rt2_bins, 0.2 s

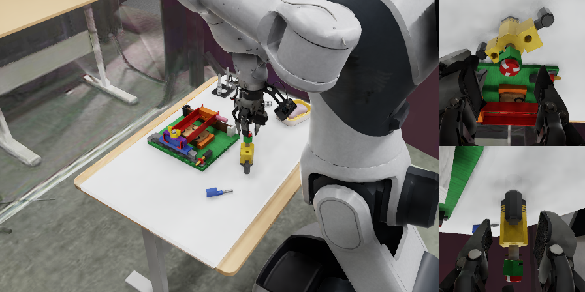R 296 -79 62, -26 43 -86, -86 -52 0, 46. L 248 -14 146, -3 -2 -100, -3 100 -2, 54. Camera -219 846 883, 43 -64 -64, -83 -56 0

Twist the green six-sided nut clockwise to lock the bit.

0 128 128 128 128 128 128 157 128 128 128 128 128 128 139
